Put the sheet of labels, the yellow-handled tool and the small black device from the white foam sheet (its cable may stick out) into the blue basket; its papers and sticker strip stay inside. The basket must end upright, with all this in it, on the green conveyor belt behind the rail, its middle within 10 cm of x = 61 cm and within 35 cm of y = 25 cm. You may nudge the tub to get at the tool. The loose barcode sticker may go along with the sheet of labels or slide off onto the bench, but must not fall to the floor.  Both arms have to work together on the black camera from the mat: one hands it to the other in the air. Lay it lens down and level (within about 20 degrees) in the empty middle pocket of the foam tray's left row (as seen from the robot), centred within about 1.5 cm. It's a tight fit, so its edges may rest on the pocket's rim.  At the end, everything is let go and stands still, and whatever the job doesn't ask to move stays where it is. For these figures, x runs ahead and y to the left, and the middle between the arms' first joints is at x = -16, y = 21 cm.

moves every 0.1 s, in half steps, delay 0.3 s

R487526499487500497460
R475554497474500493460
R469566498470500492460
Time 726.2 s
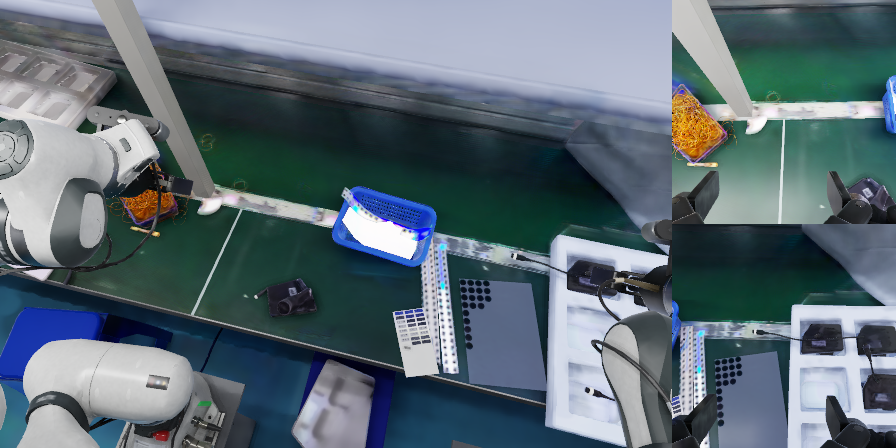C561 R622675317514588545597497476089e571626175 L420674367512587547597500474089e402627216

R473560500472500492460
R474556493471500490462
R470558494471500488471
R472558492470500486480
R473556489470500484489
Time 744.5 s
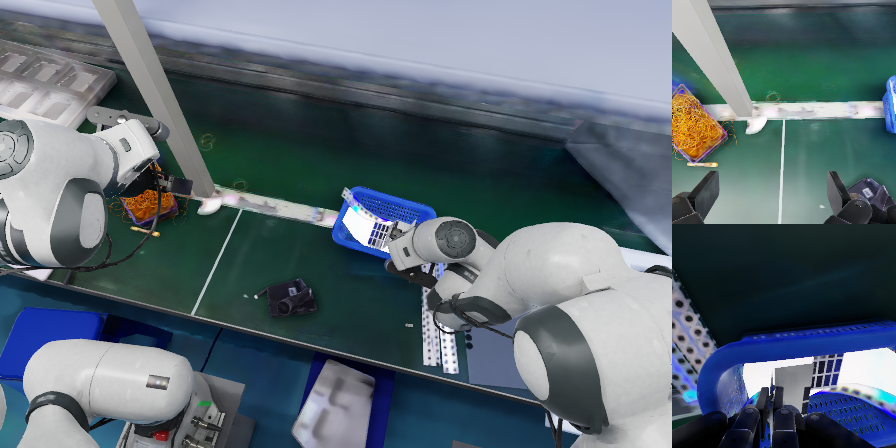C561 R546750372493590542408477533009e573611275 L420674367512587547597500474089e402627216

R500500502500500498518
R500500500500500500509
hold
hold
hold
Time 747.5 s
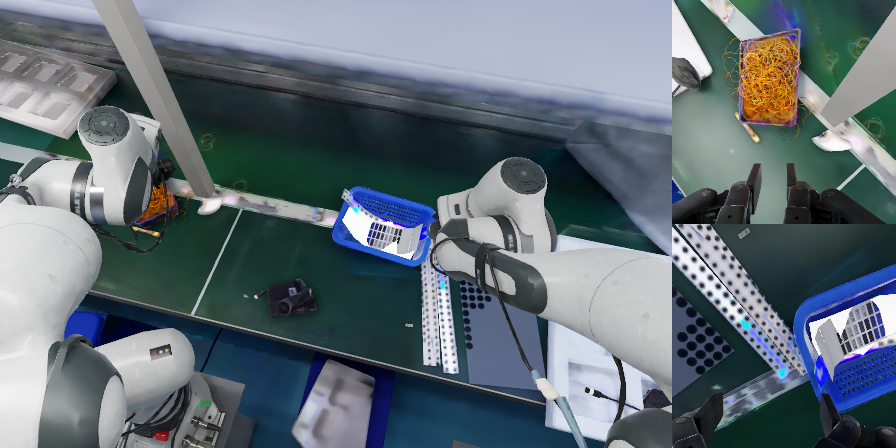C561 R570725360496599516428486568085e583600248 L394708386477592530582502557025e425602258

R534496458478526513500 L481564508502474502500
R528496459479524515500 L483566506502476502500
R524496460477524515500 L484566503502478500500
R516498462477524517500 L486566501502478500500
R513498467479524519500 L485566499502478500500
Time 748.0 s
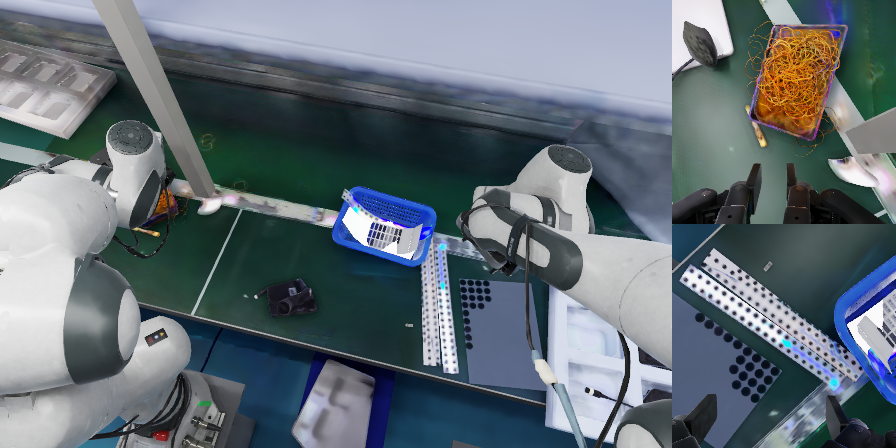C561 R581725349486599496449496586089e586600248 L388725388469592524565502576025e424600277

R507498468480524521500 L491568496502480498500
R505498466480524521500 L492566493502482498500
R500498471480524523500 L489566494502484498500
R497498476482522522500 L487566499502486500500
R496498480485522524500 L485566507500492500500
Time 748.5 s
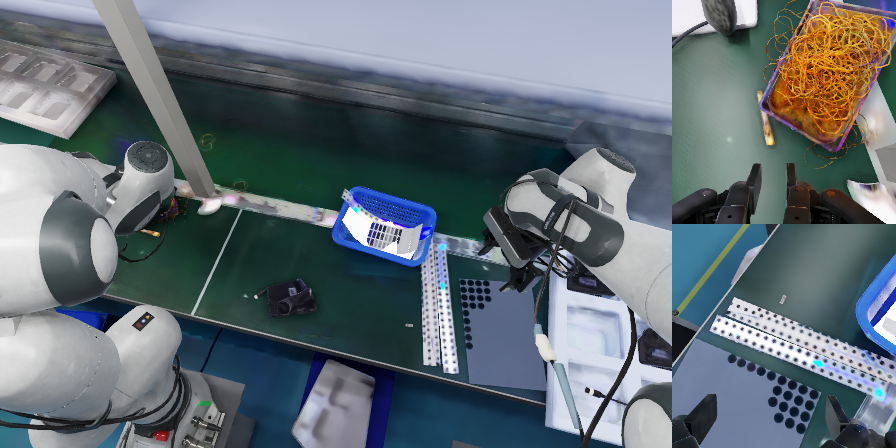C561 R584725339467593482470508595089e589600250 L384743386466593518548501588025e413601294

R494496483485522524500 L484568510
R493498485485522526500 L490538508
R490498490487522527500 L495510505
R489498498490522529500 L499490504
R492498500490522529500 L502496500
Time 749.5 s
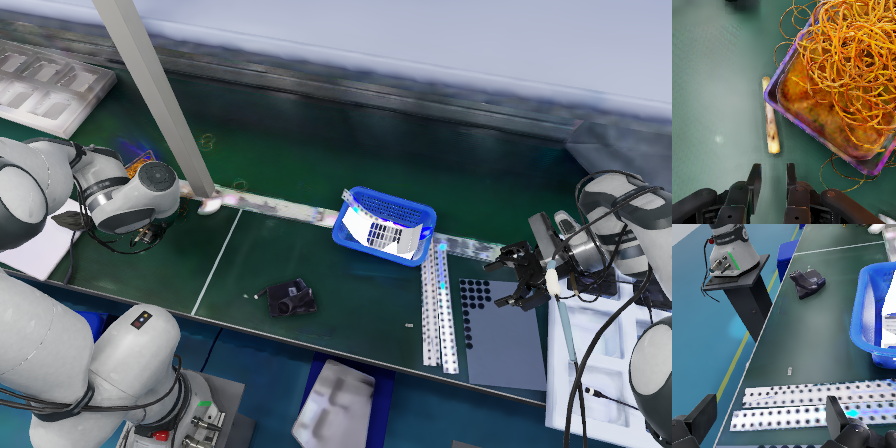C561 R581724331420558486504528596089e596604261 L381760386465593515541500591025e388608308

R508474521501520533500
R517462523501520533500
R519456524503520532500
R521452524504518528500
R521456520503514522500
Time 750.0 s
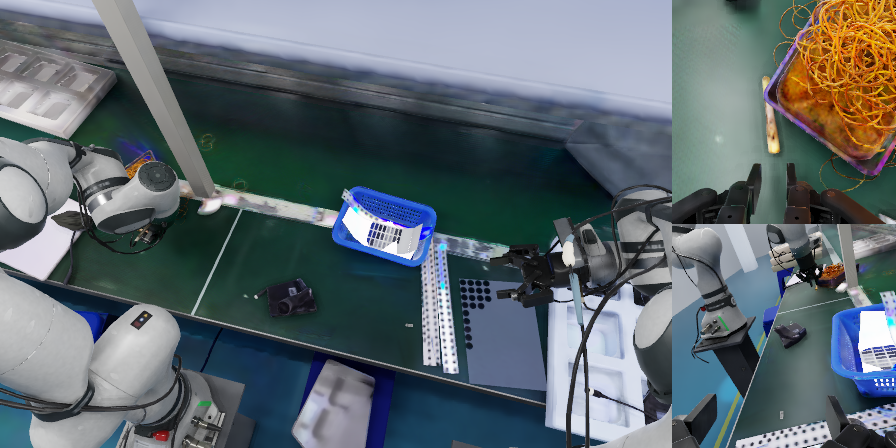C561 R582719336405532502513533593089e602608268 L381760386466593515541500591025e388608308

R517462515504510518500
R508480510502506510500
R508488507500506508500
R506484509500506508500
R510480508502506510500
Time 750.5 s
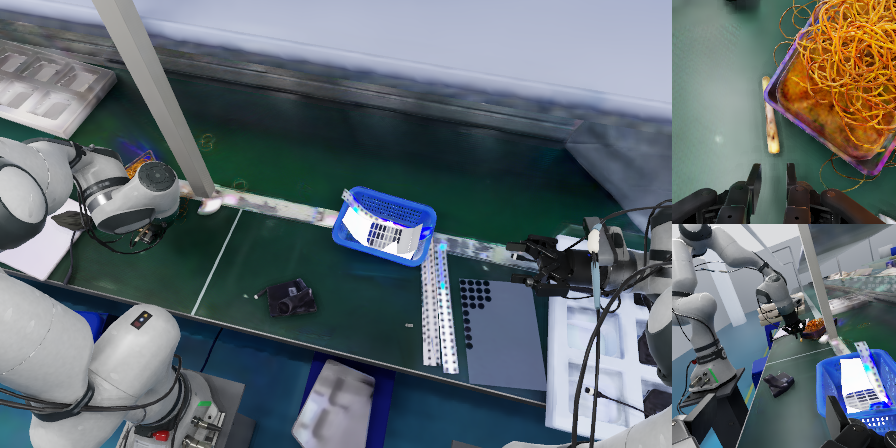C561 R587708341402512517520534592089e607610270 L381760386466593515541500591025e388608308

R509484504502504508500
R505488505501502506500
R506488507501502506500
R508486507501504506500
R507488505500504508500
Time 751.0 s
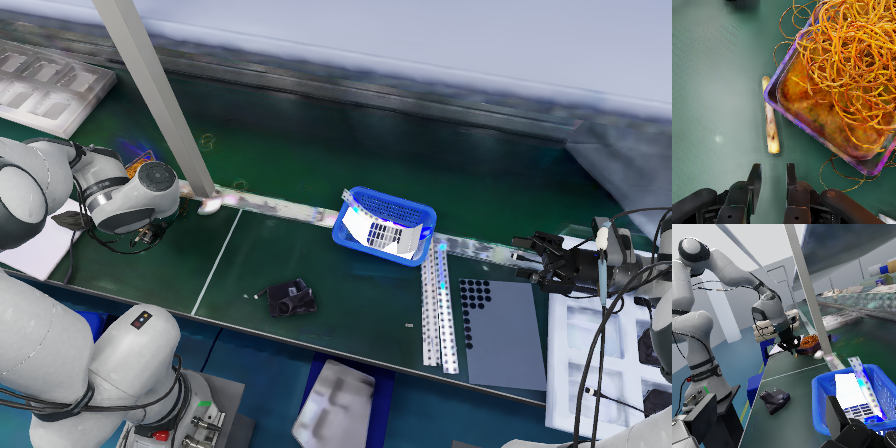C561 R589704343402505522522534591089e608610270 L381760386466593515541500591025e388608308

R504492501
hold
hold
hold
hold
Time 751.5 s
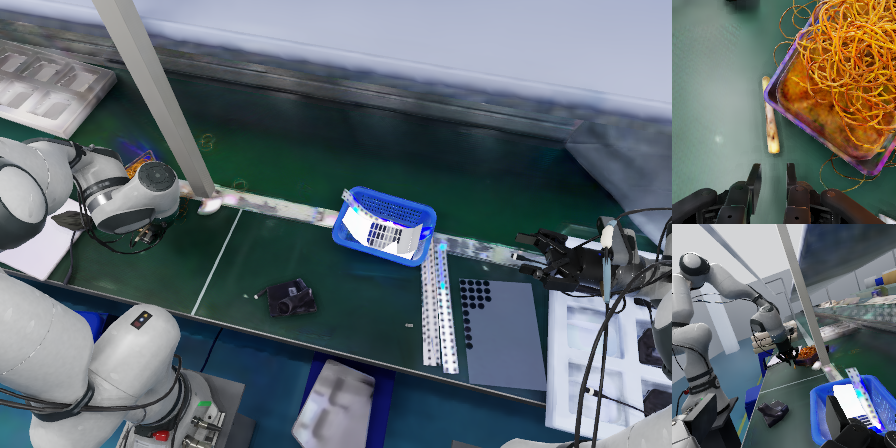C561 R590702344403500524523534591089e609610270 L381760386466593515541500591025e388608308

hold
L490516502
L480532504500502500500
L484528503
L485520505
L483510506
L483516506
L485516505
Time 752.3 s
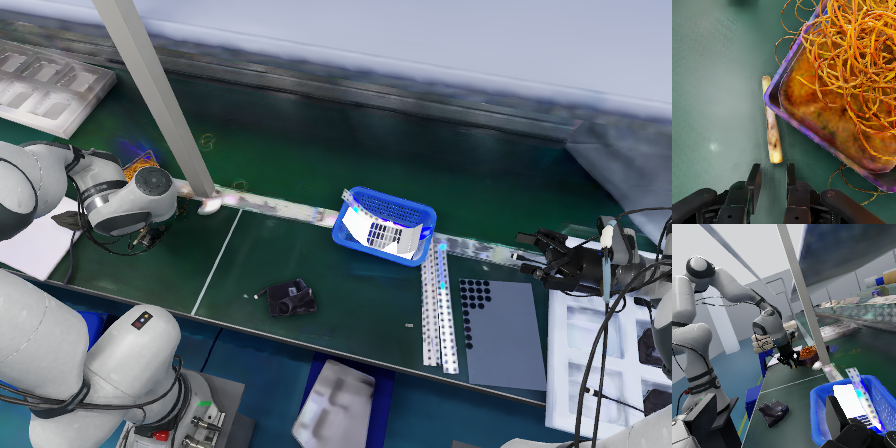C561 R590701344403500524523535591089e609611270 L378766386467593515541500591025e382611312

L485506507
L487500507
L489500506
L487502507
L487502507
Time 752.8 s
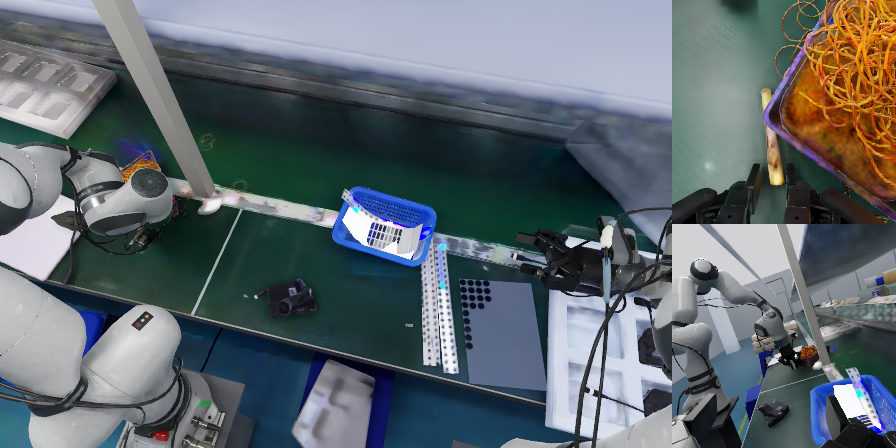C561 R590701344403500524522535591089e609611270 L374768388466593515541500591025e379614313

L491502504
L497500503
hold
L500500500502502500475
L500500500502502500475
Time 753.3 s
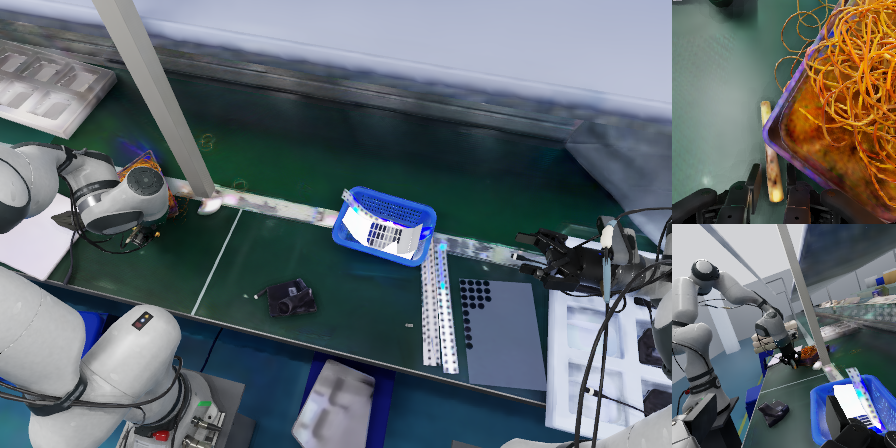C561 R590701344403500524522535591089e609611270 L371769389466593515541500591025e378615314

L500500498500500500478
L500502500500500500487
L502502500500500500489
L502502500500500500489
L497488486500500500489
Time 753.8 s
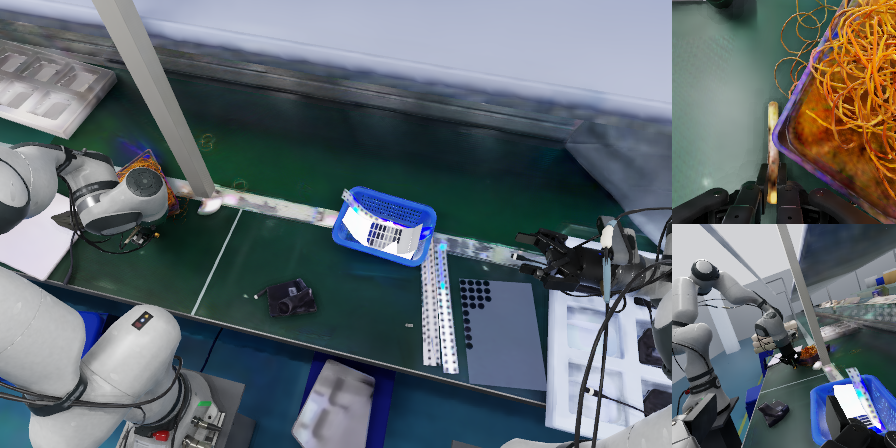C561 R590701344403500524522535591089e609611270 L371769389466593516542500591011e378614313

L494474473
L493448467
L498432472
L510428478500502500490
L515432476498504500490
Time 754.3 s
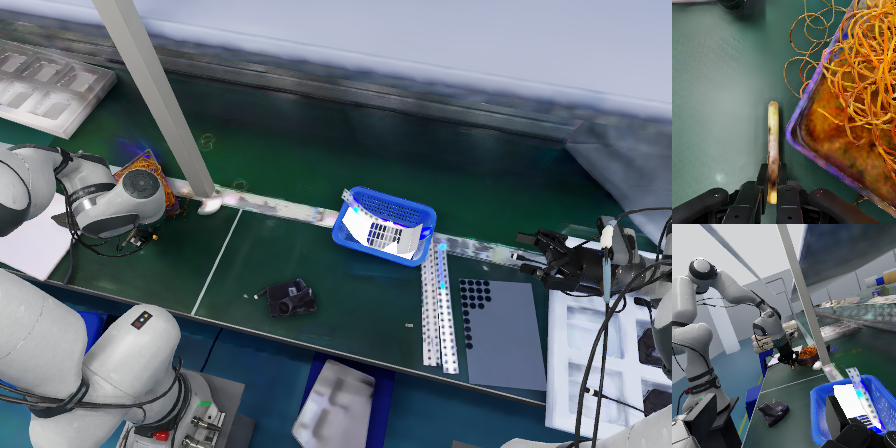C561 R590701344403500524522535591089e609611270 L370766386466593516542500591011e382612310

L529438482496508501490
L540444485496512499490
L553452491496514499490
L554456493494516499490
L560462495494518499490
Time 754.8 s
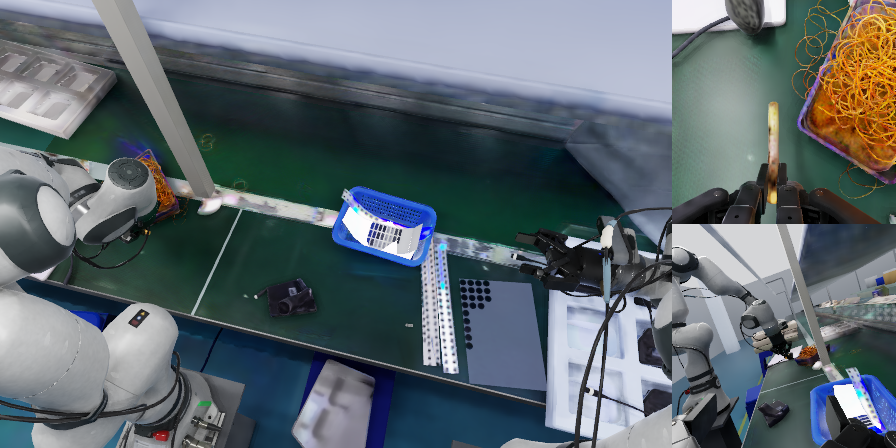C561 R590701344403500524522535591089e609611270 L375749381467593516546501589011e404601297

L558464496493516497490
L556468496493518497490
L561470497493518497490
L563474499496518499490
L563476499494520499490
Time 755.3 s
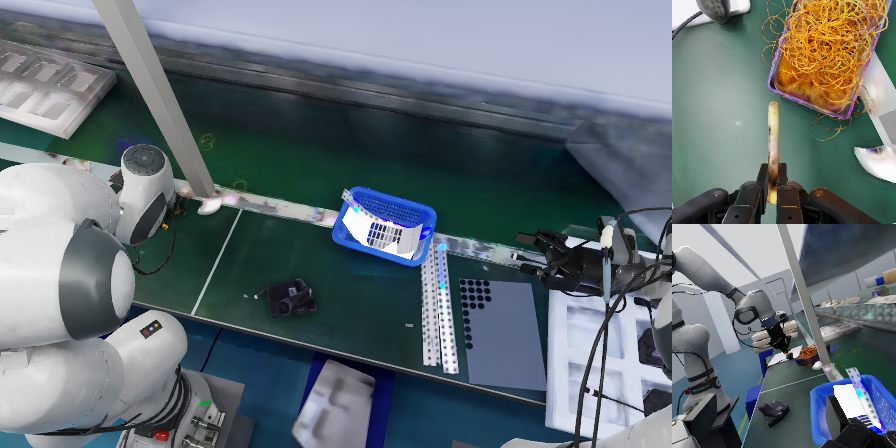C561 R590701344403500524522535591089e609611270 L391739380471594516560505580011e422600285

L563480497494520499490
L563482499495518497490
L565486498495520497490
L565488498495520497490
L566488500496520499490
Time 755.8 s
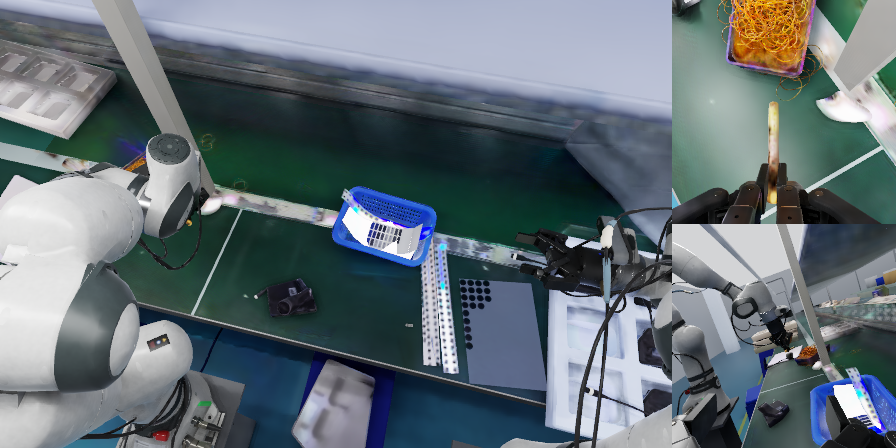C561 R590701344403500524522535591089e609611270 L409733380476596516574508567011e425600277

L566490500496520499490
L567494500496520499490
L567496500495520497490
L567498500495520497490
L568498502495520497490
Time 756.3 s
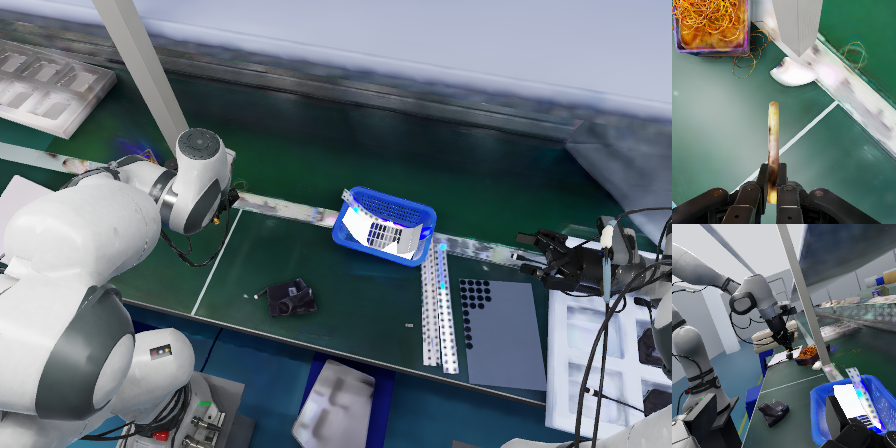C561 R590701344403500524522535591089e609611270 L427731380481597516586509550011e425600274

L568498502496520499490
L568498502496522499490
L566498500498522498490
L566498500498520498490
L566500502498520498490
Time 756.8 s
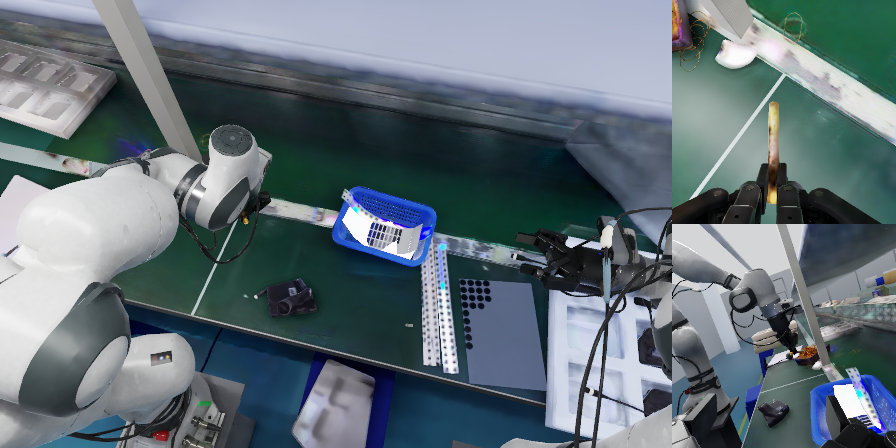C561 R590701344403500524522535591089e609611270 L446731380486598515594509532011e424599278

L568500504498520498490
L566502502497520497490
L566502502498522498490
L566502502498522498490
L568502502498520498490
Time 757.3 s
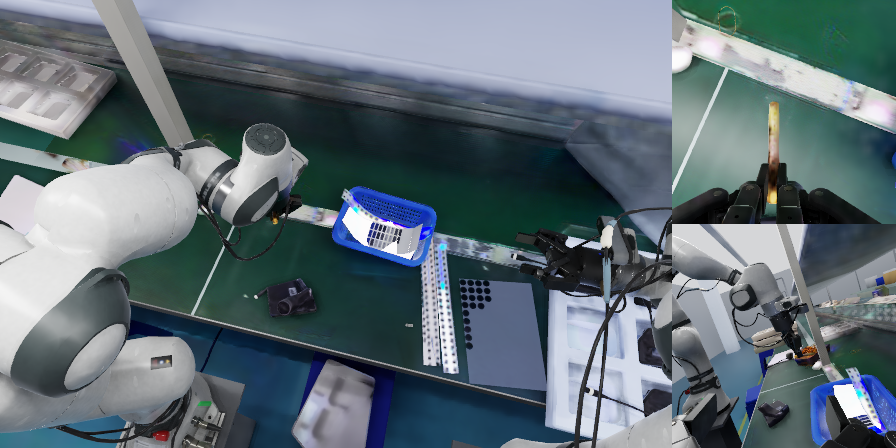C561 R590701344403500524522535591089e609611270 L464731380491599515599507512011e424600284

L566502502498520498490
L566502502500522498490
L568502504500522498490
L568502504500520498490
L568500504500520498490
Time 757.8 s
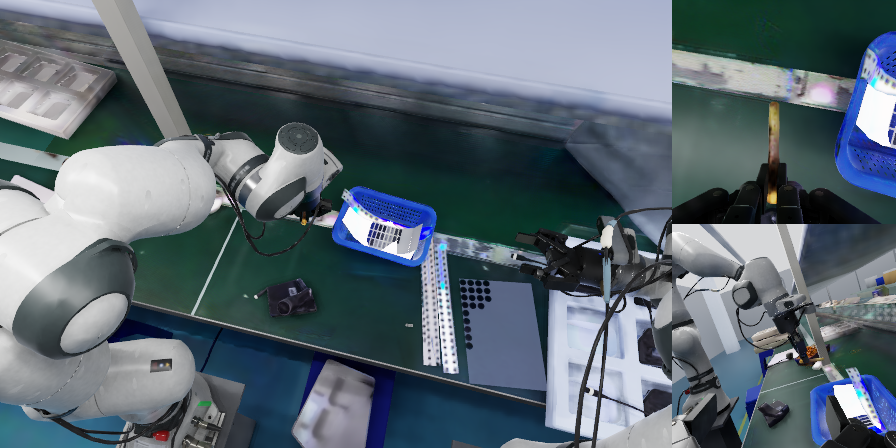C561 R590701344403500524522535591089e609611270 L482732380497599514599505491011e424601294

L566500502500520498490
L566500502500522498490
L568502504500522498490
L568504504500520498490
L566504504502520500490
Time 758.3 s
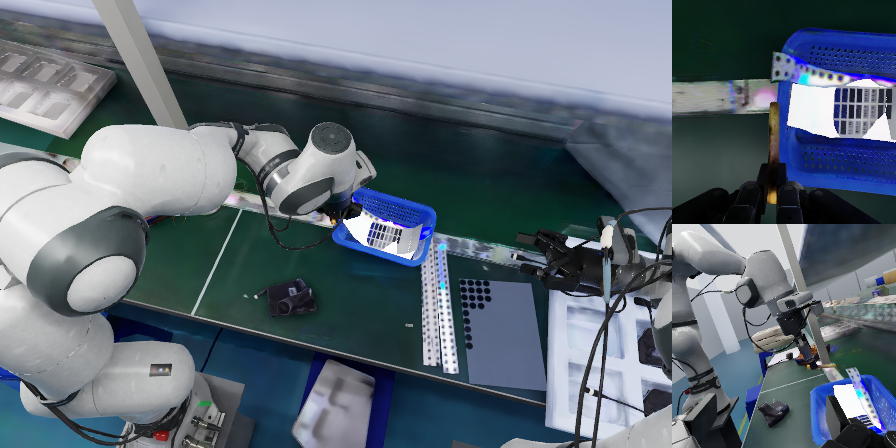C561 R590701344403500524522535591089e609611270 L501733380502599513596502471011e424605306

L558520504502520500490
L552534505502516500490
L528556506500508498490
L512558508
L501536504
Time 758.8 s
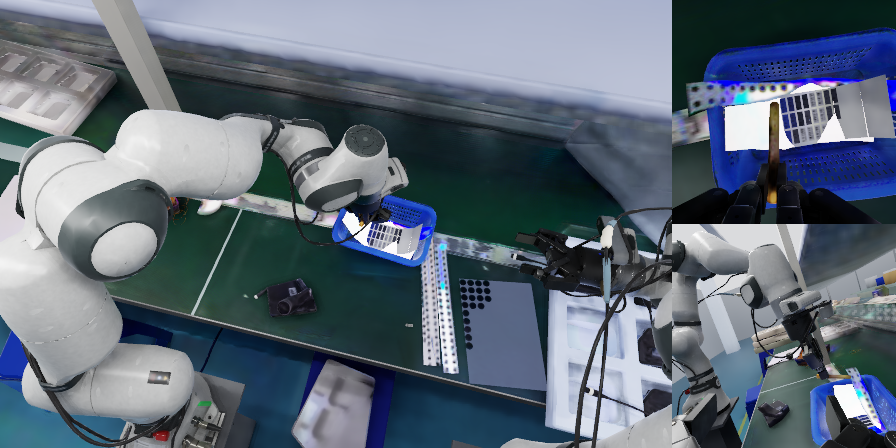C561 R590701344403500524522535591089e609611270 L518736380506599512588500453011e428610317

L503526503
L501524504
L501532504
L503522503
L501512506
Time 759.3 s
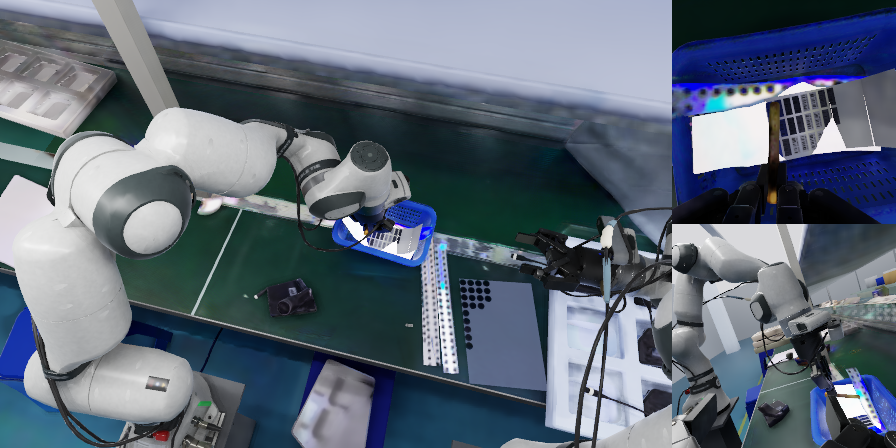C561 R590701344403500524522535591089e609611270 L521748380507599511587500451011e431616325

L501508504
L501514504
L503512503
L503510503
L501510504
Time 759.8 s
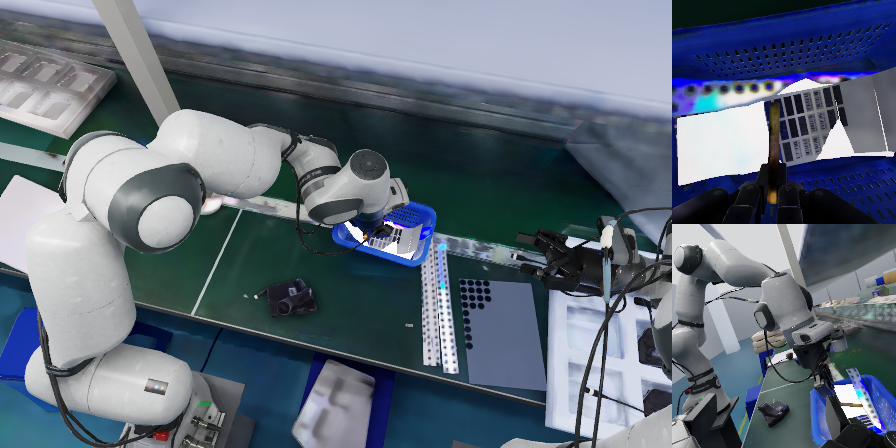C561 R590701344403500524522535591089e609611270 L521754380507599511587500451011e433619328

L501506504
L501500504
L503494503
L501496504502502500519
L500496502502502500519
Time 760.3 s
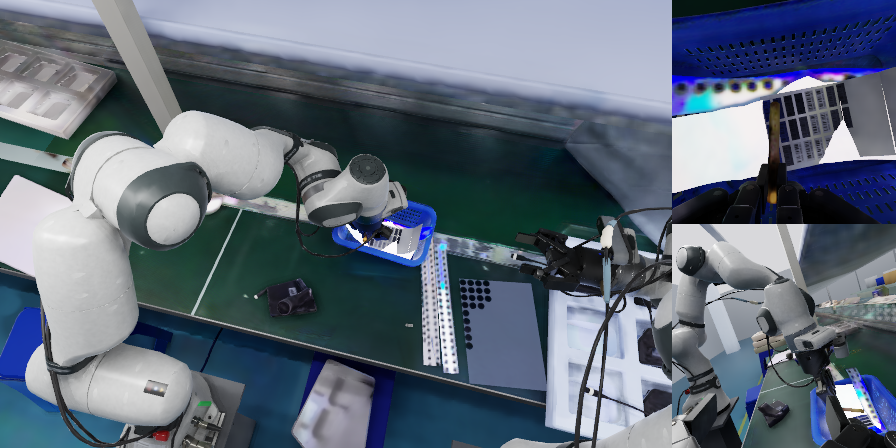C561 R590701344403500524522535591089e609611270 L521758380507599511587499451011e434621329

L500496502502500500519
L498498502502500500510
hold
hold
hold
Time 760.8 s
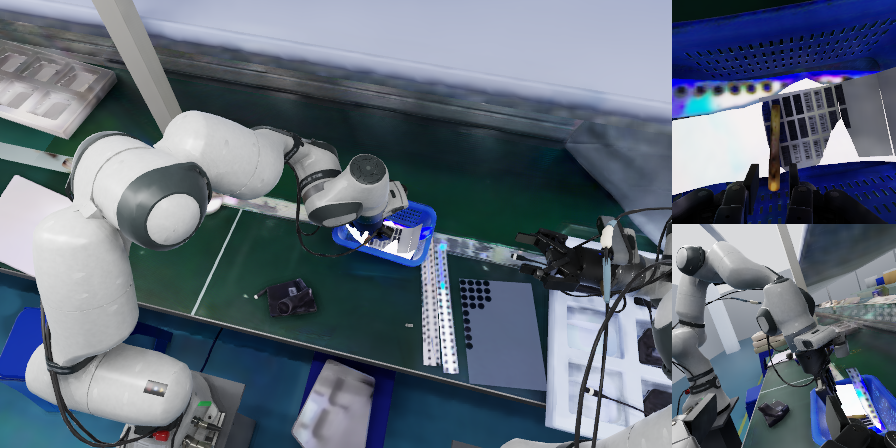C561 R590701344403500524522535591089e609611270 L521757381507599512587500451030e434621329

hold
L500474498
L497450495
L494432491
L492434491
L482448483497504505532
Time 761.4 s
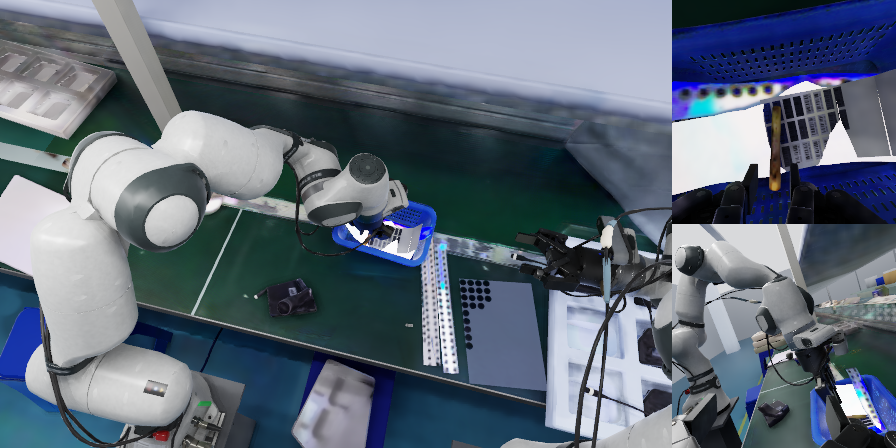C561 R590701344403500524522535591089e609611270 L521754381508599513587500451030e433619327

L468454474498508509532
L453474463499510513529
L442490459501512512520
L440504459499512513510
L441502463498510511500
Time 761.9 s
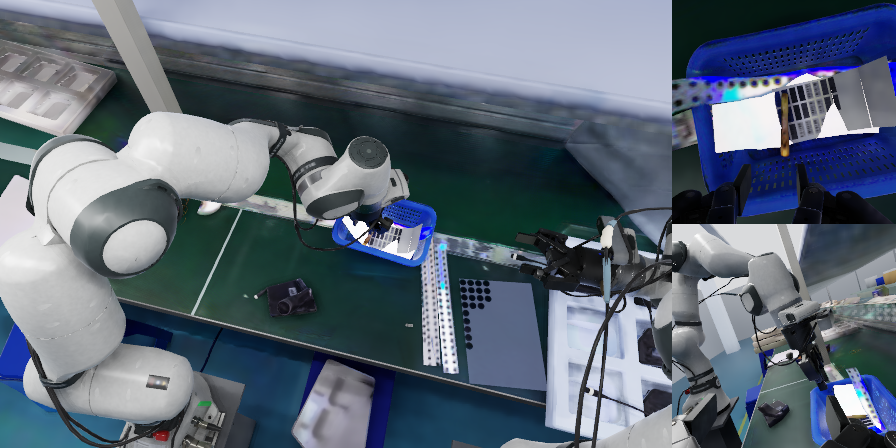C561 R590701344403500524522535591089e609611270 L516739377503599513585504447047e429610316

L443496463498510511500
L441496461500510508500
L440494459499510506500
L443494461497510505500
L446492458497508505500
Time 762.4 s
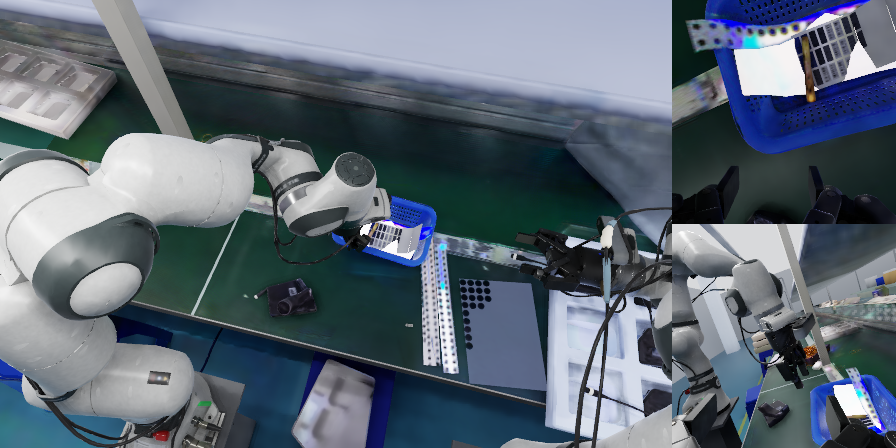C561 R590701344403500524522535591089e609611270 L501739367493599513578513439062e427604303

L448492458497508503500
L449492453496510499500
L449492452493510497500
L452492449493508497500
L458494446493508495500
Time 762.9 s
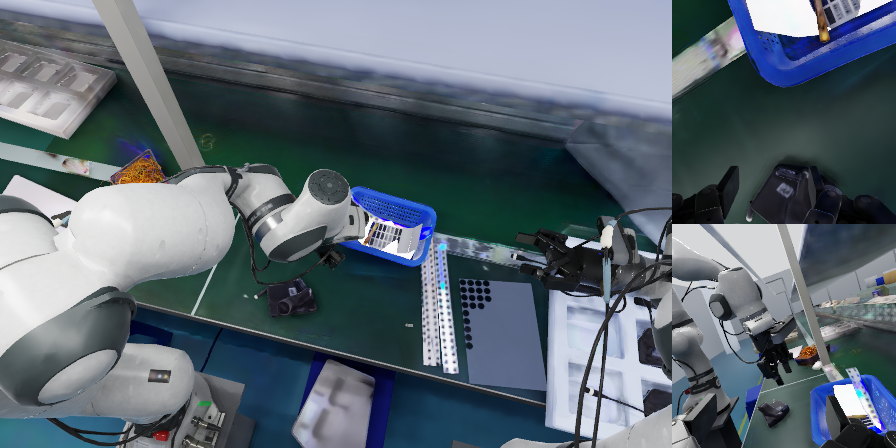C561 R590701344403500524522535591089e609611270 L486737357490599512572515433062e426600283

L463498440490510492500
L462502438490510492500
L480502463493506495500
L488506470495506495500
L487512468492506493500
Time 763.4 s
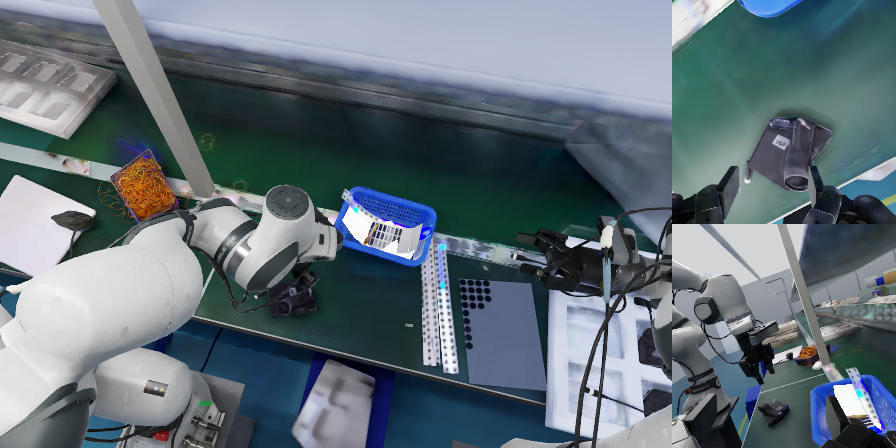C561 R590701344403500524522535591089e609611270 L474736343495600506567508426062e420600263

L482516461492506493500
L489508478497504497500
L500512492
L502520500
L500526498
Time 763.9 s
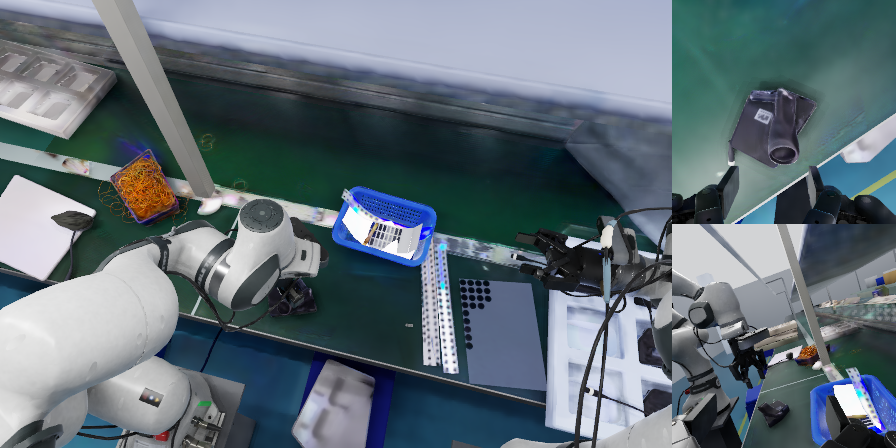C561 R590701344403500524522535591089e609611270 L470738334499600501563501423062e415601257

L500520498
L500516498
L500516498
L500518498
L500516498498502498500
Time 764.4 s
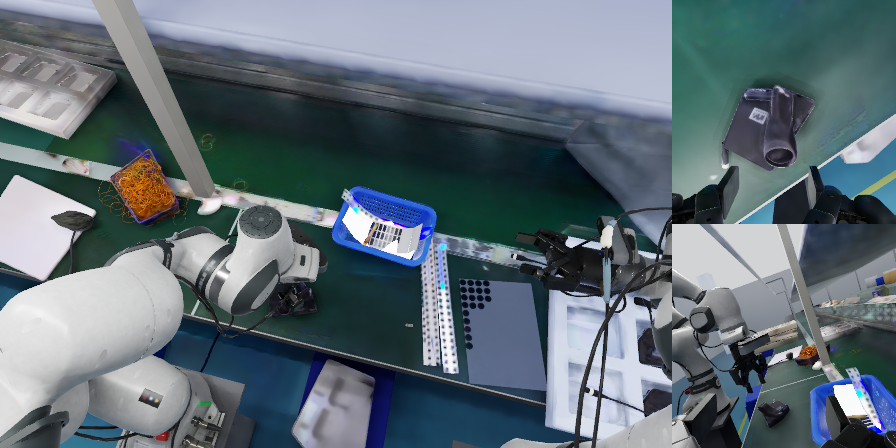C561 R590701344403500524522535591089e609611270 L469742334500600501563501422062e416601260

L500510500
L500504500
hold
hold
hold
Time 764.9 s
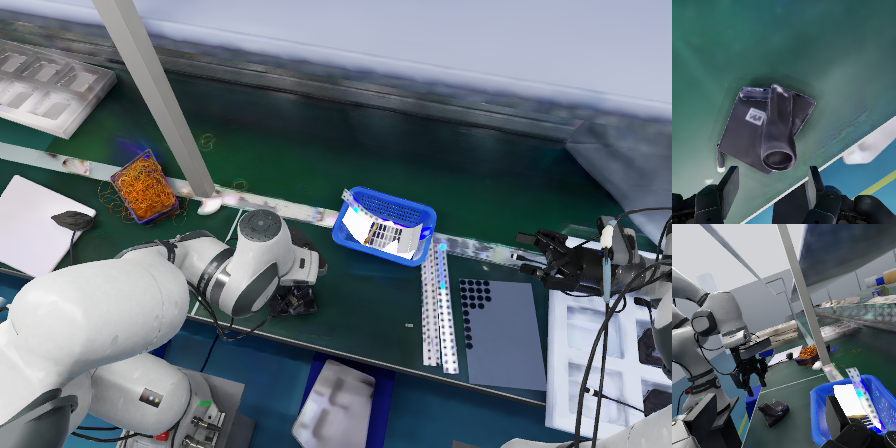C561 R590701344403500524522535591089e609611270 L469745333500600500563500422062e417600264

L502522498
L501544496
L502558498
L500548502
L500528502
L500522500
L502522500
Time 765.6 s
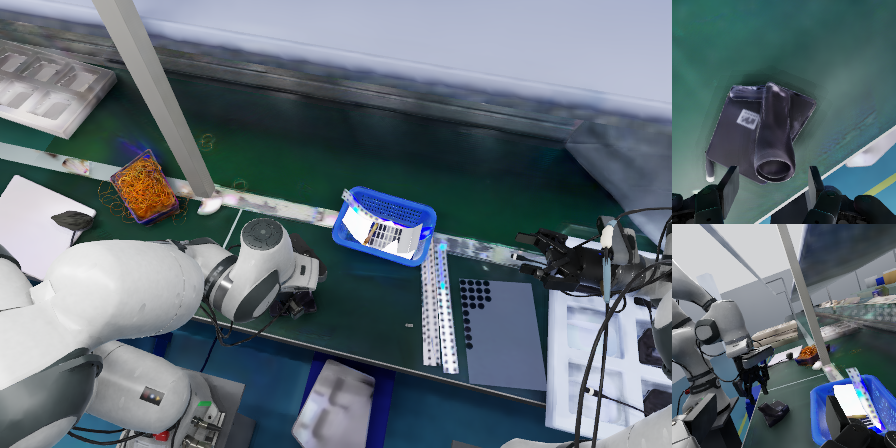C561 R590701344403500524522535591089e609611270 L469753333501600499562499422062e421599273

L502524500
L500516500
L500510500
L500512500
L502518500
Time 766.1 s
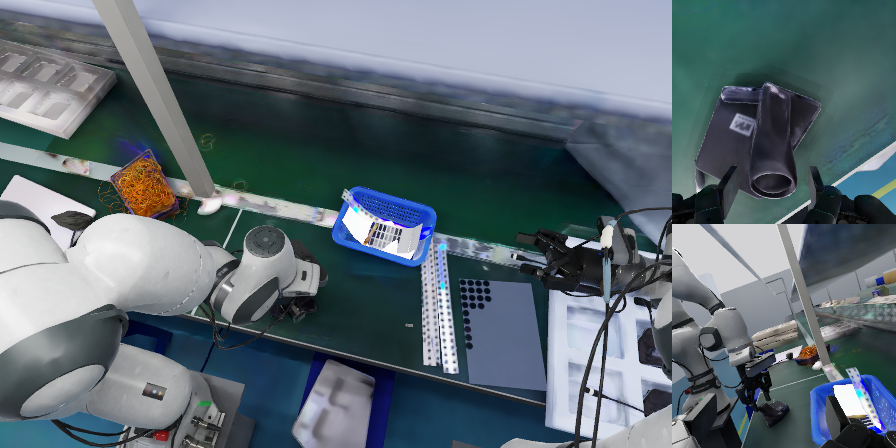C561 R590701344403500524522535591089e609611270 L469759333501600500562499422062e425600283

L500518500
L502510500
hold
hold
L500500500500500500460
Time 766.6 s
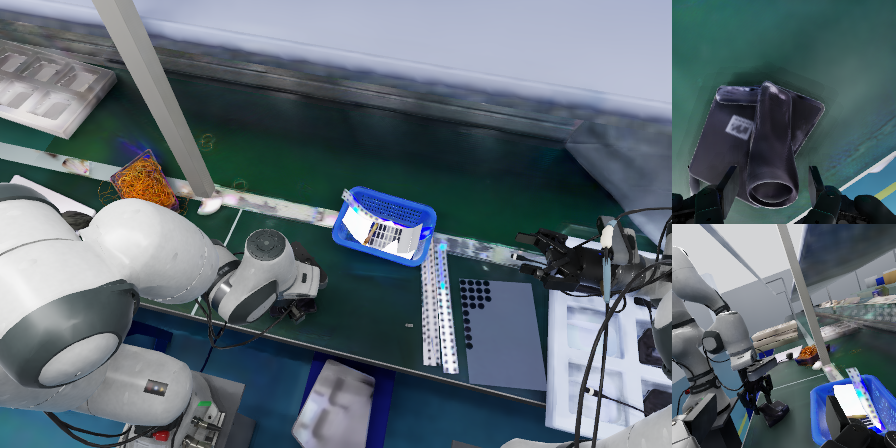C561 R590701344403500524522535591089e609611270 L469762333500600500562499422062e426601289

L500500500500500500460
L500500500500500500460
L500500500500500500460
L500502500500500500460
L500502500500500500460
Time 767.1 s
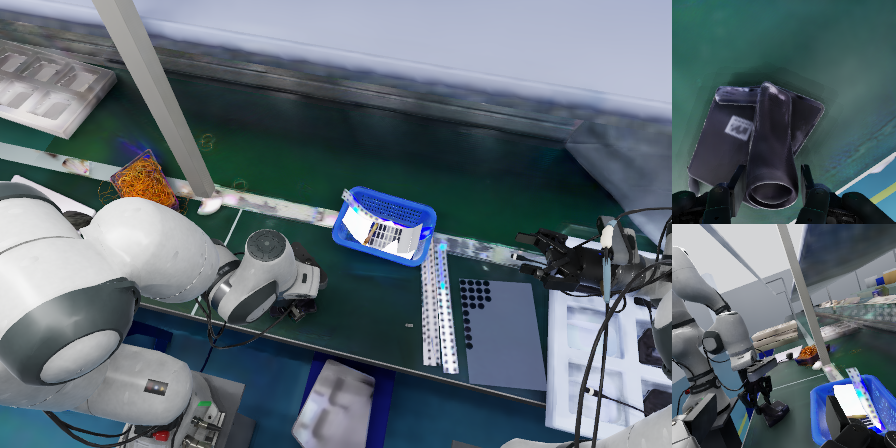C561 R590701344403500524522535591089e609611270 L469762333500600500562500422045e426601289

L498478498500500500460
L495454495
L494432493
L496432491
L495436495497500497490
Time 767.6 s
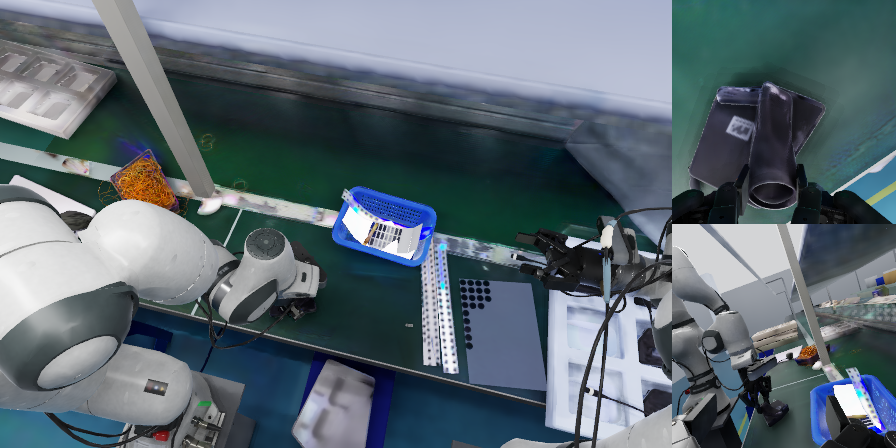C561 R590701344403500524522535591089e609611270 L469760333501600499563499422040e425600285

L495434497497500495490
L497430495499500494490
L496432493499500494490
L503434493498502492490
L507434496496502491490
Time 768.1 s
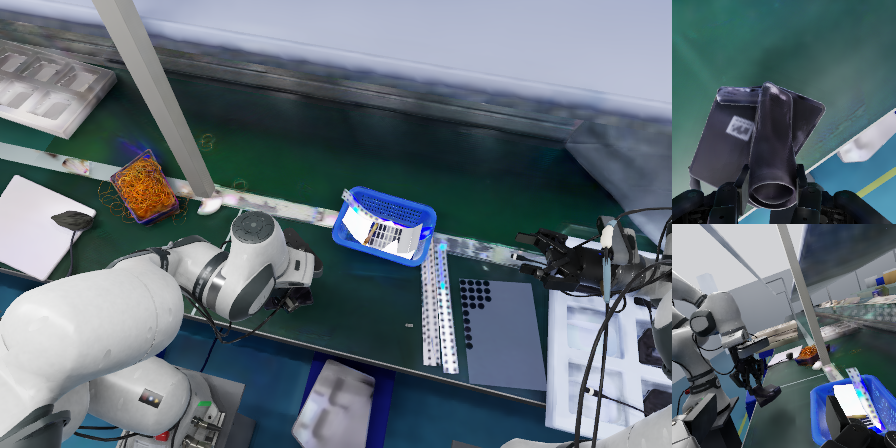C561 R590701344403500524522535591089e609611270 L468743332502600500563498422040e415601258

L522434499495502487490
L531436500494502483490
L541446502495502478490
L546452503495502477490e489502496
L555460507493502475490e497494513
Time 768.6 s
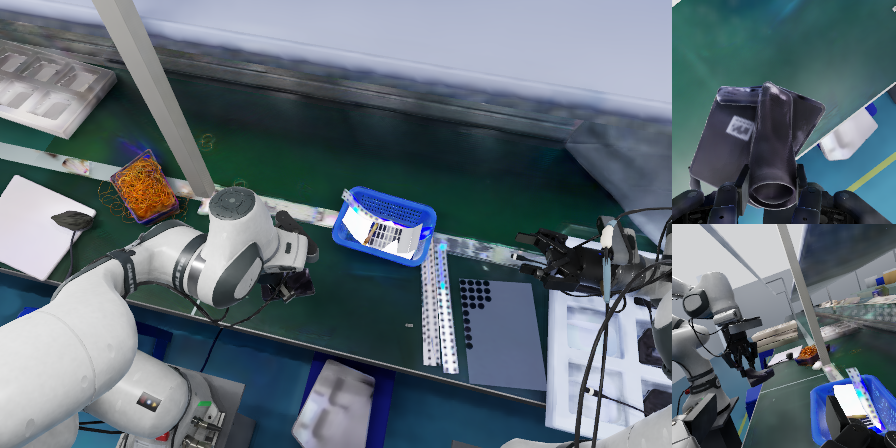C561 R590701344403500524522535591089e609611270 L470726332511599498562492422040e405606244

L559462508493502475490
L564470511492502473490
L568476510494504473490
L568478510494504473490
L568476510494502471490
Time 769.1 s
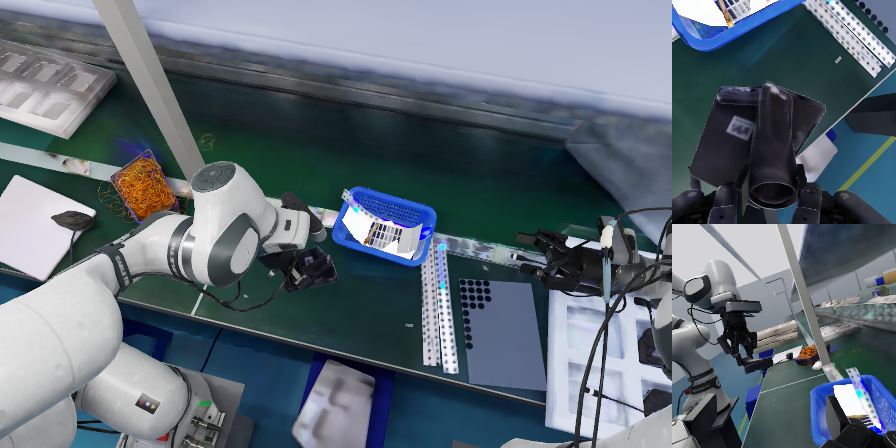C561 R590701344403500524522535591089e609611270 L483714333531595493557475422040e402606246

L566476513493502469490
L566480513493502469490
R486502503 L568480512493502469490
R470504504 L570478512495502466490
R460504506 L568478512495502466490
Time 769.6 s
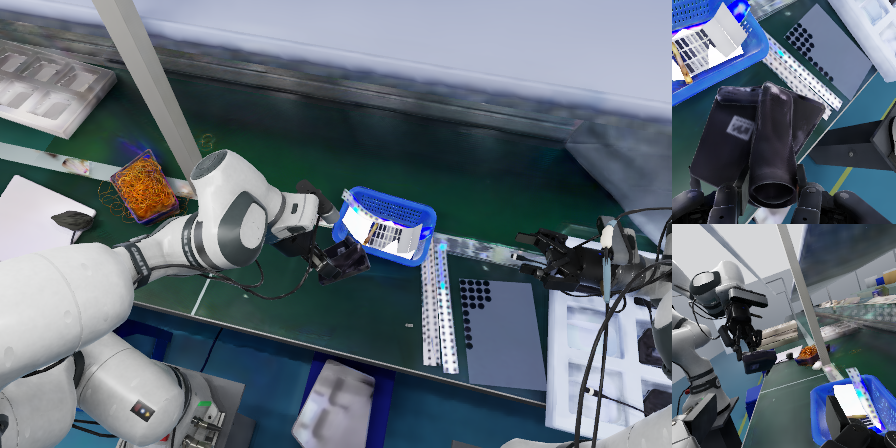C561 R590701344403500524522535591089e609610270 L500709336554583487547457423040e403602258

R462502504 L568480514495502464490
R468500505 L568480514493502465490
R468504505 L568482514492500463490
R464504505 L566480515494500462490
R464502504 L566482515496502462490
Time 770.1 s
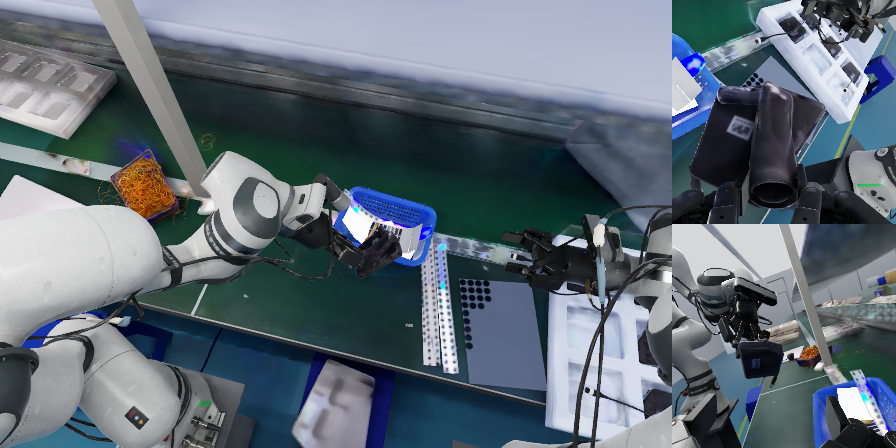C561 R582702345403500524522535591089e607610270 L518704339576563481530441425040e408599271

R466502503 L564482515494502462490
R466502505 L564484515494500462490
R480502504 L539490508497500478490
R482502502 L534490507498500480490
R482500502 L537480509497500476490
